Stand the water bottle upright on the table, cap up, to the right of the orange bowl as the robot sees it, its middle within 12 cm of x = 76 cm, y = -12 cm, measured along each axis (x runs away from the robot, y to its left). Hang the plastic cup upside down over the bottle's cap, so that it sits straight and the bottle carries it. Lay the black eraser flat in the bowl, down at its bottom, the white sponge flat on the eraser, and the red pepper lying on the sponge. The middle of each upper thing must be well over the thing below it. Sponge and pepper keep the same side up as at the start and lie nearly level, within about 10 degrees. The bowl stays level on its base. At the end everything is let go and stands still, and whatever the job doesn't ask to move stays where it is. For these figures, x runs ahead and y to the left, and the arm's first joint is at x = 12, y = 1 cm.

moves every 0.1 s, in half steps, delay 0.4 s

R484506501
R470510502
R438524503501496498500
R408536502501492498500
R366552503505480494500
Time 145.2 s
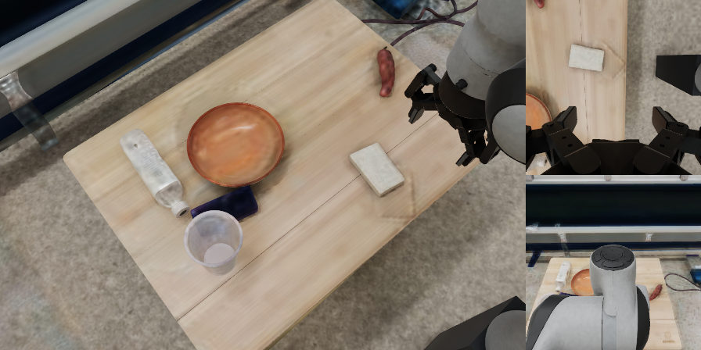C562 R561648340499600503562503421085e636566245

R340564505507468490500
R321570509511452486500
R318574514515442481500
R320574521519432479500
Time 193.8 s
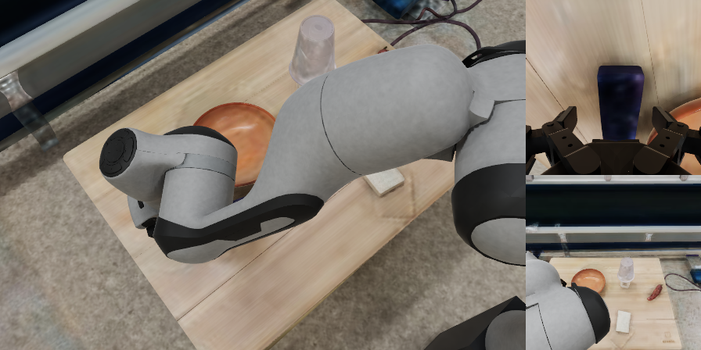C562 R476710337532594511465501594085e555589303

R493500502
R494500501
R494500501
R494500501
R494500501
R494500501
R494502501
R494502501
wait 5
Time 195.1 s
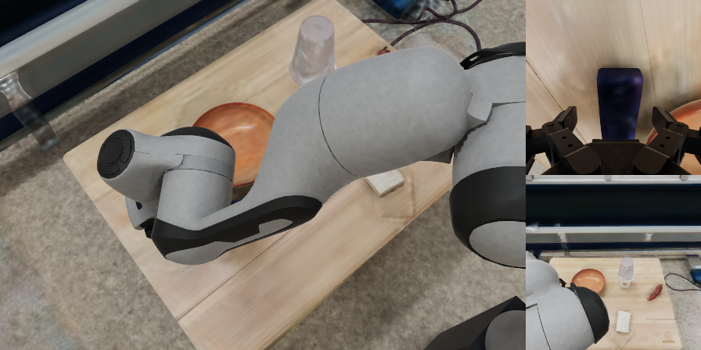C562 R476710337531594512464500593085e555589303

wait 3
R506512502
R512526504
R518542506
R520554507
R516550505
R513540503
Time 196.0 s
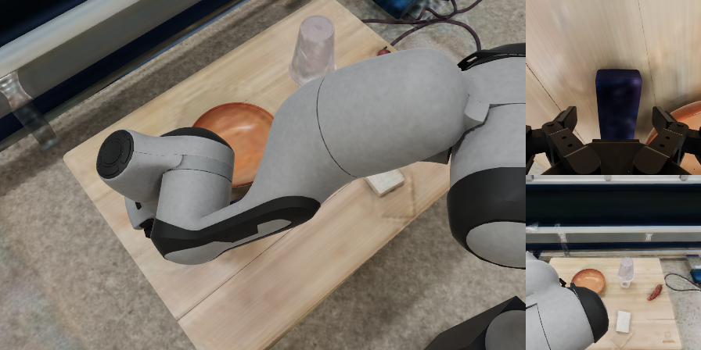C562 R475711338532594512464500593085e555590303

R508524499
R505510496
R504502498
R504498498
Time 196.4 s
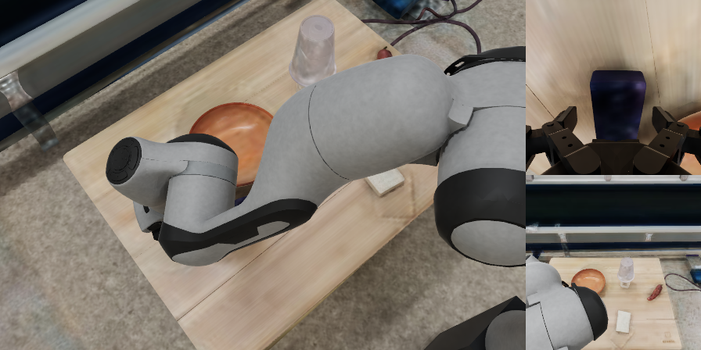C562 R478718339533594512464501593085e553592304

R504498498
R504498498
R504498498
R504498498
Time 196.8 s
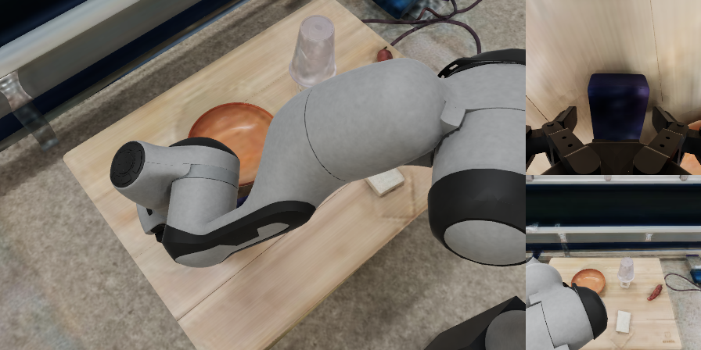C562 R478720339533593512464501593085e552593305

R505498496
R508498496
R507496498
R505494496
R504492498
R502494497
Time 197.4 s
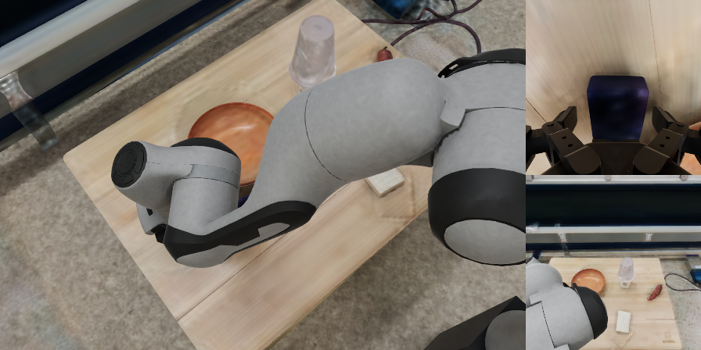C562 R478720339532594512464501593085e553593305

R502494497
R502496497
R502496497
R502496497
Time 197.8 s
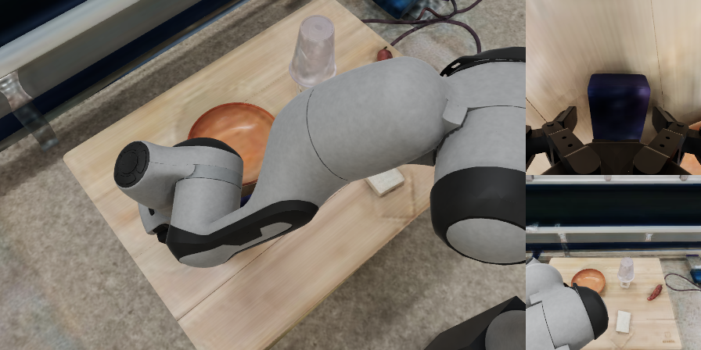C562 R478720339532594512464500593085e553593305

R501494498
R501496498
hold
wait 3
R498500499499498502460
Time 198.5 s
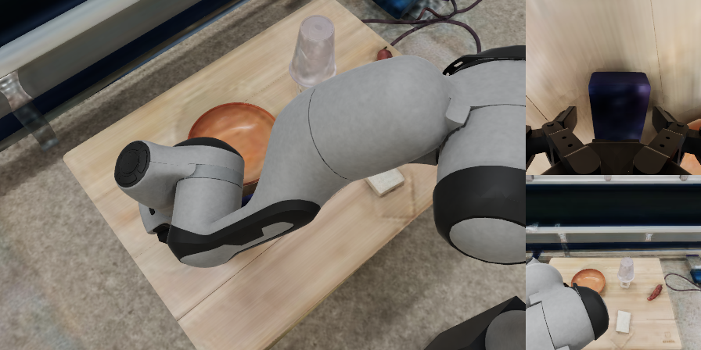C562 R479720339532594512464500593085e553592305

R498500499499498502460
R500500500500500500460
R500498500500500500460
R500498500500500500460
R500500500500500500460
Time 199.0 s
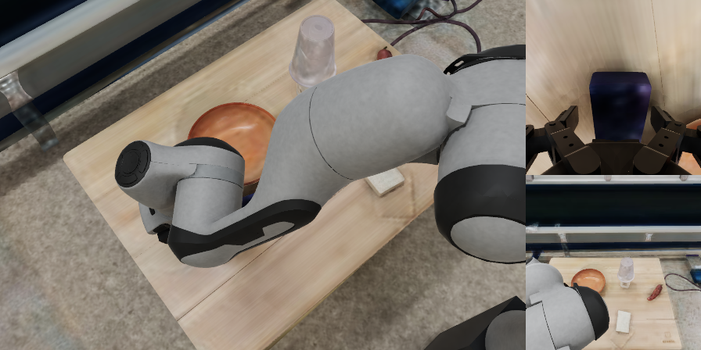C562 R479720339531594512464500593077e553592305

R500502500500500500460
R500500500500500500460
R500500500500500500460
hold
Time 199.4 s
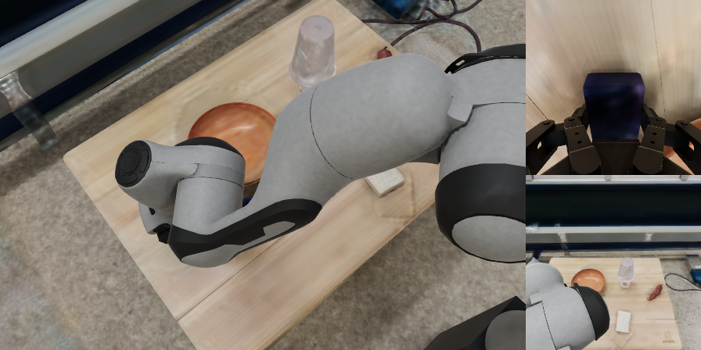C562 R478720339531594512464500593054e554592305

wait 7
R500488497
R502476494
R505446486
R509420479
R511392506500506497490
R514376534498514496490
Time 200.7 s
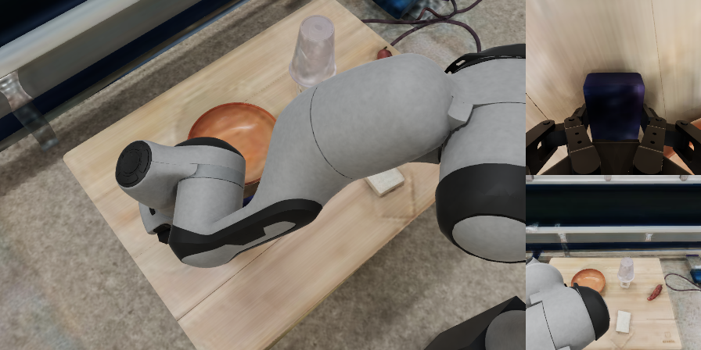C562 R478719339531594512464500593054e554591304

R513406595495534496490
R505444645494550498490
R496484673491560498490
R485514680491564498490
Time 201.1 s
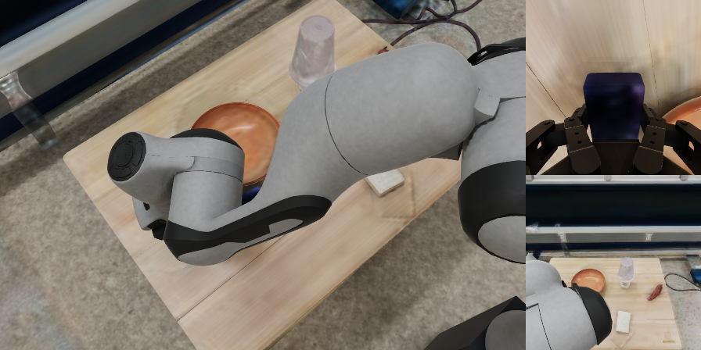C562 R478709339530594514464498593054e557587303

R473554651491554498490
R463582618491544498490
R460600565491528498490
R460604530491516498490
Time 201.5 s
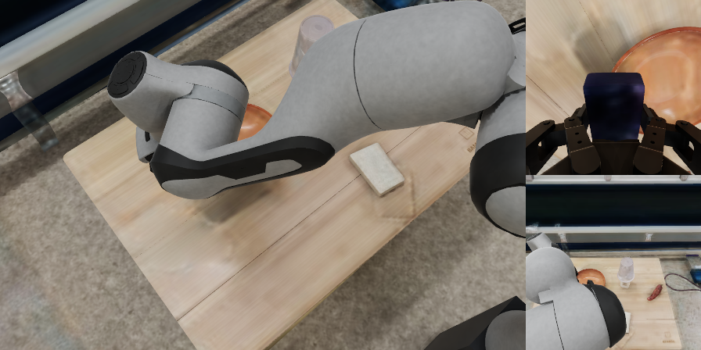C562 R482696360532594508486496599054e560587308

R464584505493508500490
R469560494493504500490
R473532492494504501490
R475512493
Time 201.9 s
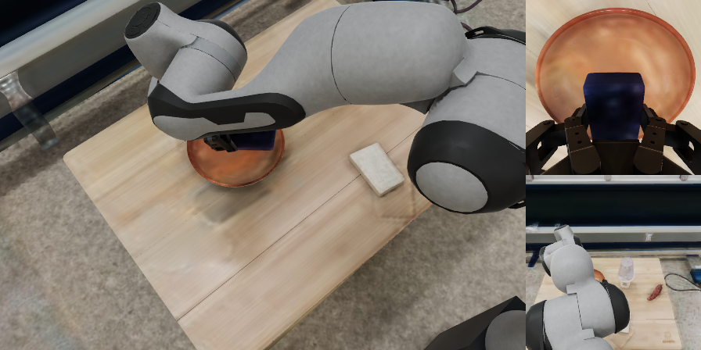C562 R482705380533594500507498600054e555602319

R478504493
R480504490
R483506489
R484508488494502501490
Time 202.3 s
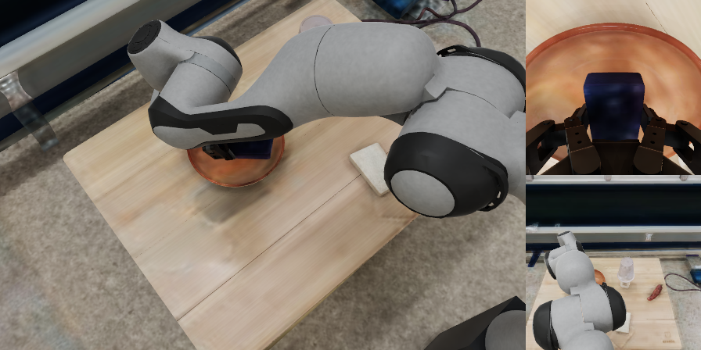C562 R480714381534594498509498600054e552610321

R484510488493502500490
R484510488493502500490
R484508488493502500490
R484508488
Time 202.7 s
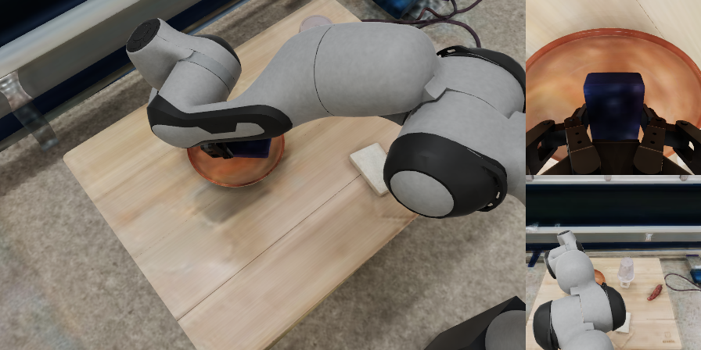C562 R480713381533594499510498600054e552610321

R485508486
R487508487
R487508487
R487508487
R487508487
R487508487
R486506492
R487502497
R490498503
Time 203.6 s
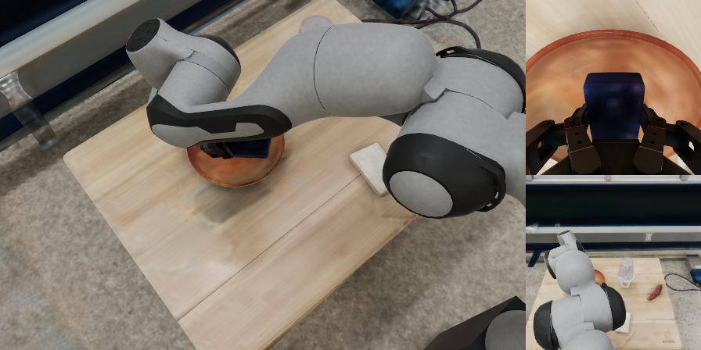C562 R479714381533594498510499599054e552611321

R495496506
R501496506
R504496505
R503498502
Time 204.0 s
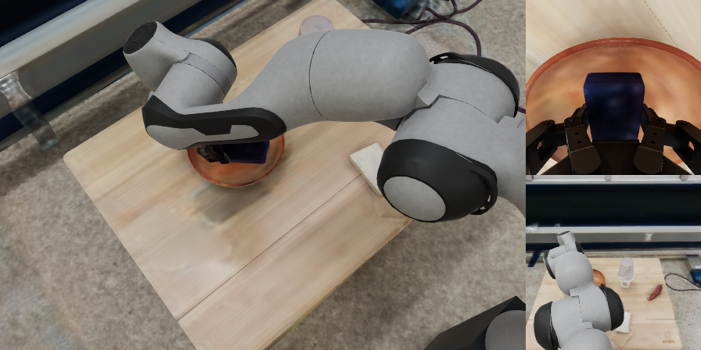C562 R478715379534594495511501599054e551613321

R504500501
R504500501
R504500501
R504500501
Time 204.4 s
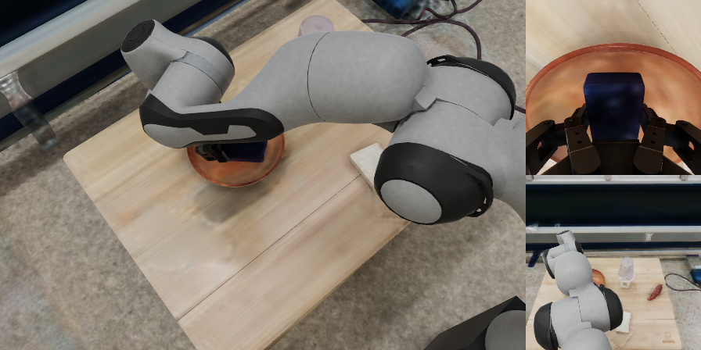C562 R477715380534594495511501599054e551614321

R504498501
R508502503
R512506507
R511506506500498500520
R509504504500498500520
R506502502502498501520
R506500502502498501513
R500486503502498501505
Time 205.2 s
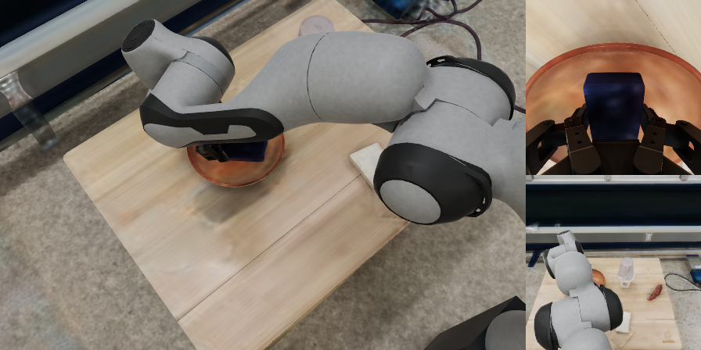C562 R478715380534594495511501599054e551615321

R495472504
R489438504502500501511
R486408502500500500511
R530396493500508503509
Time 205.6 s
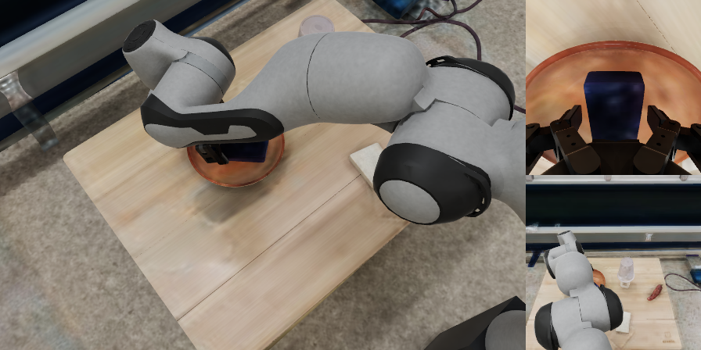C562 R478715380534594495511501599074e550615321

R575394484500516507500
R631424474501534511500
R629454473501532511500
R662480460505544514500
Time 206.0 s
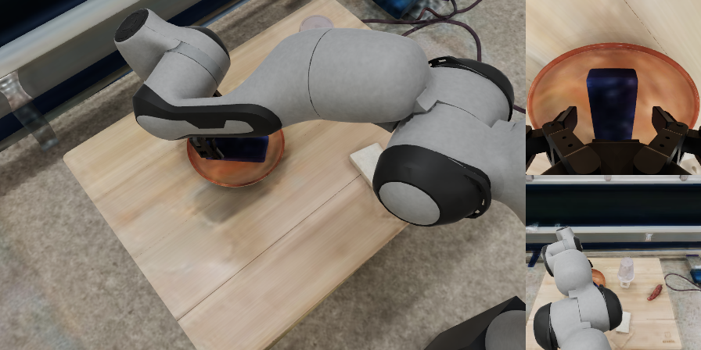C562 R476708381534594496511500599084e551613321

R684496447507554518500
R706502436510564520500
R723500429513570520500
R731494423515574519500
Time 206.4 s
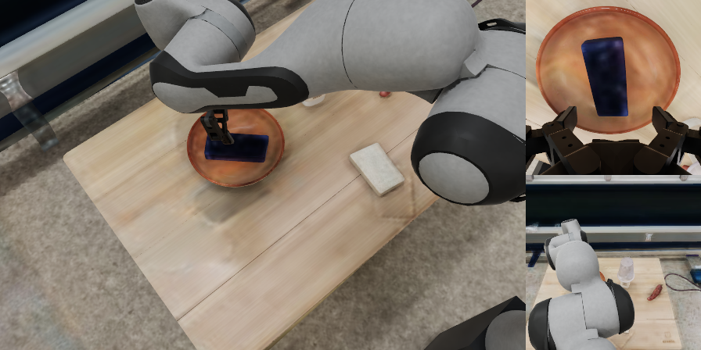C562 R485697383528596492523501597085e559598320

R727494417518574519500
R723496414520574520500
R707504414519566517500
R695510417519558515500
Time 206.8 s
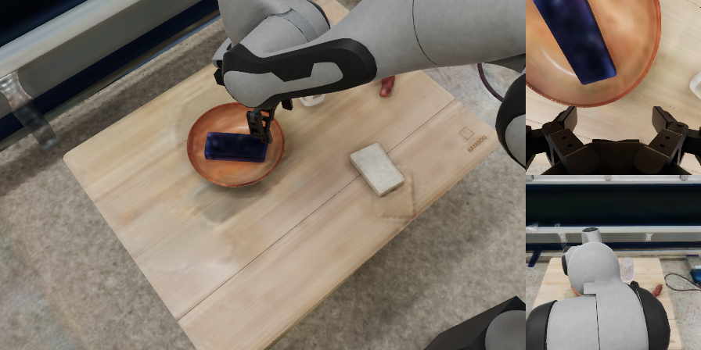C562 R509699381516598489552501586085e575580315

R664528421515544509500
R636542428512532507500
R590556438508520506500
R553566447506512505500
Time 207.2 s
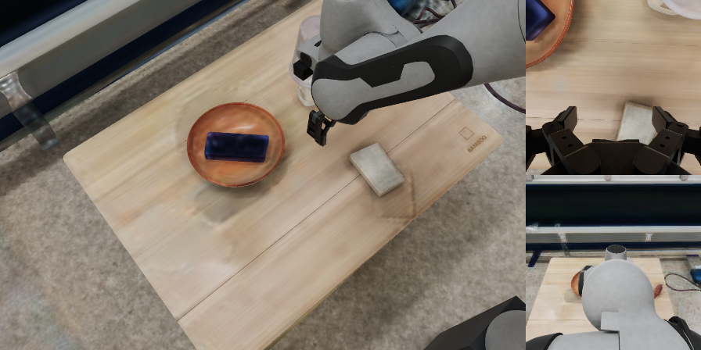C562 R538699377504600493578501562085e590567305

R528560456505506504500
R515554464
R512538469
R510526470
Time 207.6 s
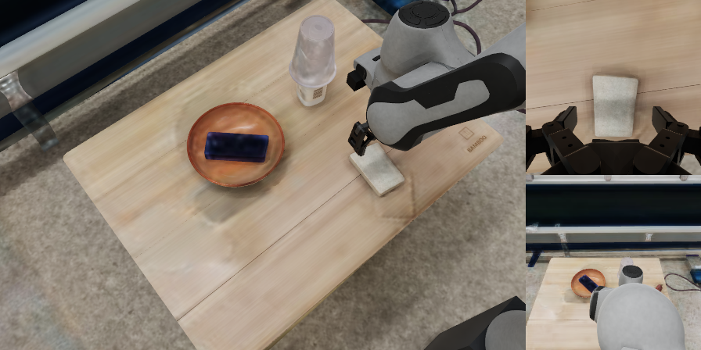C562 R556704373501600498587501549085e598563300

R509516469
R509510469
R509508469
R509510469
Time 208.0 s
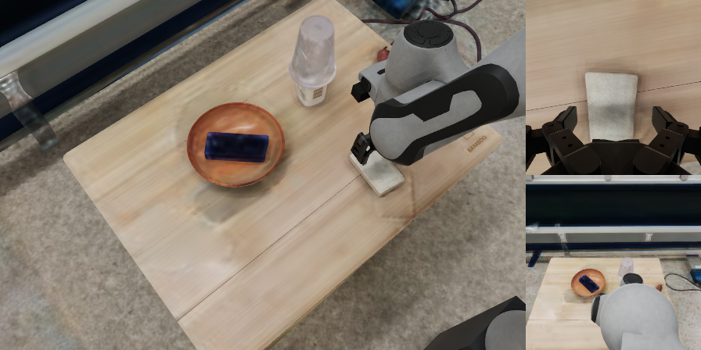C562 R557710371500600499588501548085e596564303

R509510469
R509510469
R509510469
R509510469
R510508470
R511504476
R511500483
R507494490
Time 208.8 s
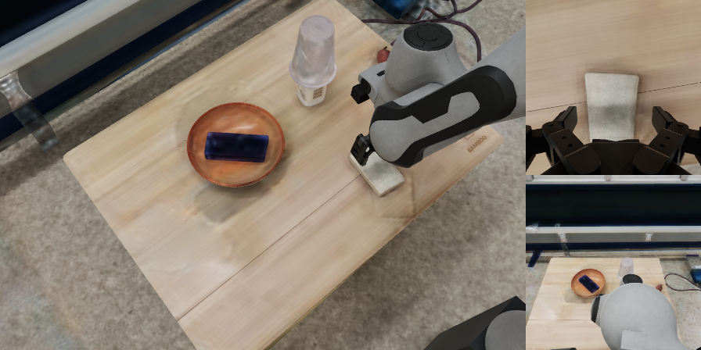C562 R557711371500600499588501548085e596564303

R506494492
R506492492
R506492492
R506492492
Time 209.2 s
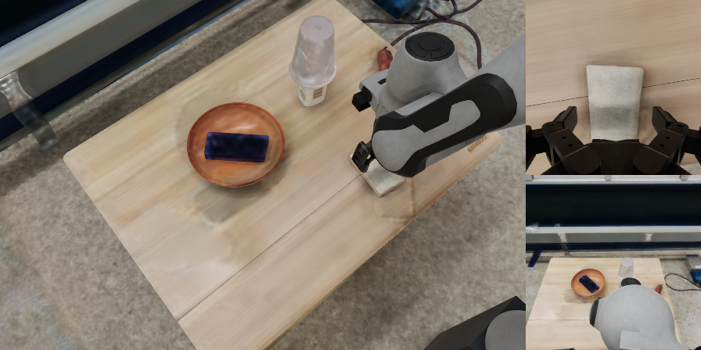C562 R558713368499600499588501548085e596564303

R506494492
R506494492
R506494492
R505494494
R505496494
R504496495
R504496495
R504496495
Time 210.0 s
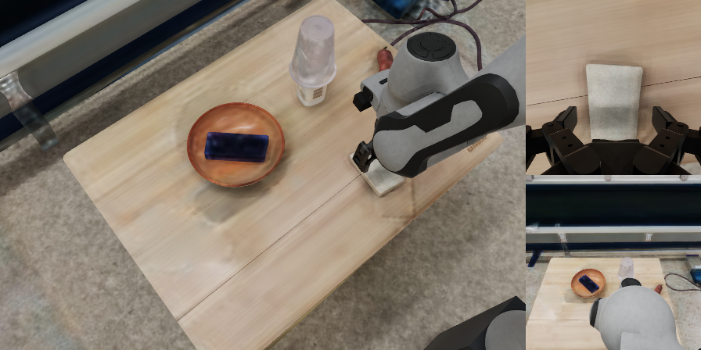C562 R558713368499600499588501548085e596564302

R504496495
R504496495
R504496495
R504498495
R501498496
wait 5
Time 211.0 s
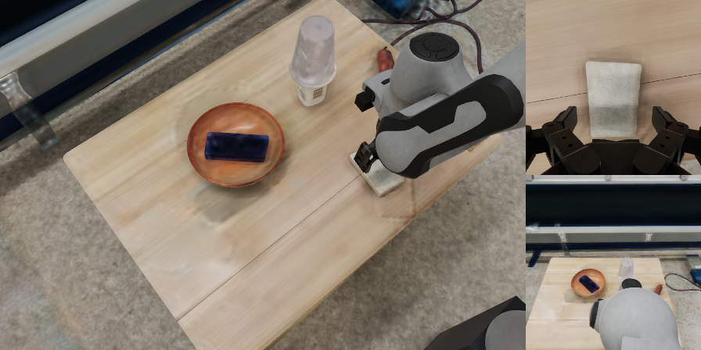C562 R559712367499600500588501548085e597564302

R499516502498502499500
R499530502498504499500
R499548502
R496564502
R495562504
R495554506
R494538508
R493524512
